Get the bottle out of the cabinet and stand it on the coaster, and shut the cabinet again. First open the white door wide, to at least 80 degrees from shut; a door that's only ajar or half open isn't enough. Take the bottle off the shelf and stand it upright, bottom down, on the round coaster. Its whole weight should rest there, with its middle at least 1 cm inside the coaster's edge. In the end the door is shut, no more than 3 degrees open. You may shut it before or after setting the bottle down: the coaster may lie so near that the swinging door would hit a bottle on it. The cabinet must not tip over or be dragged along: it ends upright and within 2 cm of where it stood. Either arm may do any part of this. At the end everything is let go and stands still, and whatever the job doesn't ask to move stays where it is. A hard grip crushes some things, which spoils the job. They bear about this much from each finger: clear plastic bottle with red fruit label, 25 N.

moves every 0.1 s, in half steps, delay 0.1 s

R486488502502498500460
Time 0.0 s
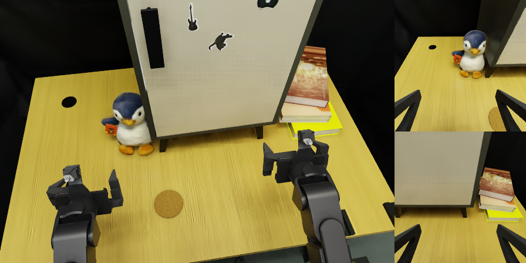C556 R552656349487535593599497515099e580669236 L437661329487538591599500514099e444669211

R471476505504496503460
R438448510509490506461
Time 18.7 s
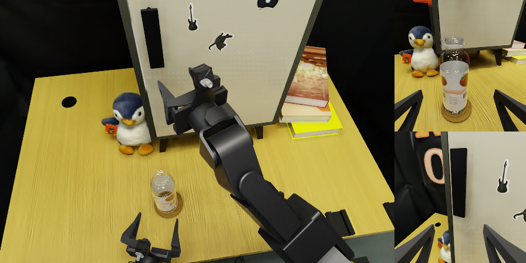C556 R488603351448500585585500552063e566654287 L475691314516500599599499484094e431665203

L494502497
hold
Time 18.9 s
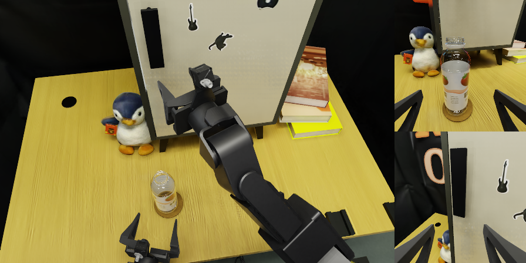C556 R488603351448500585585500552063e566654287 L474691313516500599599500484094e431665203

hold
hold
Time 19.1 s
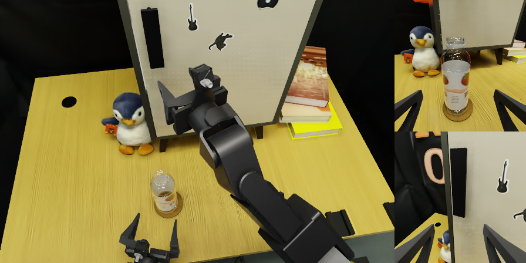C556 R488603351448500585585500552063e566654287 L474691313516500599599500484094e431665203

hold
hold
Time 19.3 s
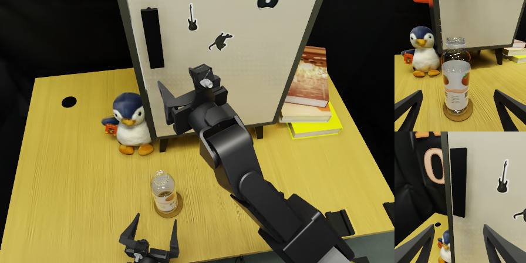C556 R488603351448500585585500552063e566654287 L474691313515500599599500485094e431665203

hold
hold
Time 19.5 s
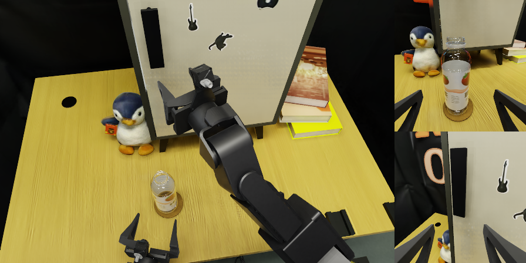C556 R488603351448500585585500552063e566654287 L474691313515500599599500485094e431665203

hold
hold
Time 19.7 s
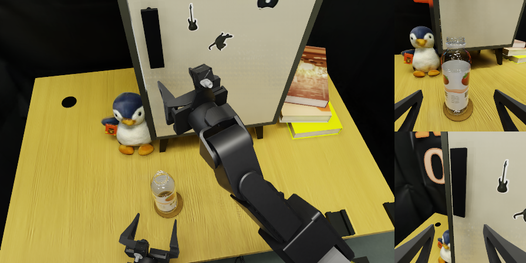C556 R488603351448500585585500552063e566654287 L474691313515500599599500485094e431665203

hold
hold
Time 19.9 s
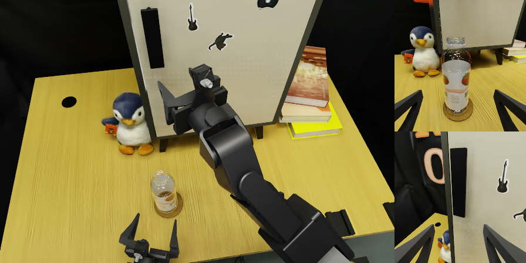C556 R488603351448500585585500552063e566654287 L474691313515500599599500485094e431665203

hold
hold
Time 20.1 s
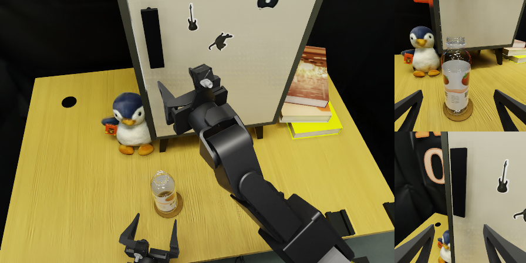C556 R488603351448500585585500552063e566654287 L474691313515500599599500485094e431665203

done
